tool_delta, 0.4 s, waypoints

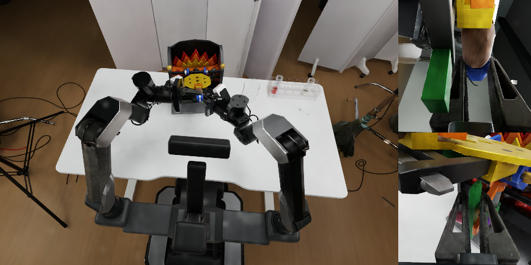R 20 693 571, -72 7 70, 70 0 72, 12. L 0 607 492, 99 -8 -13, -4 -96 29, 22. Camera 902, 1 87 50, 100 -1 0

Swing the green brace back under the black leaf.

R499486508493499501501 L500500500500500500478
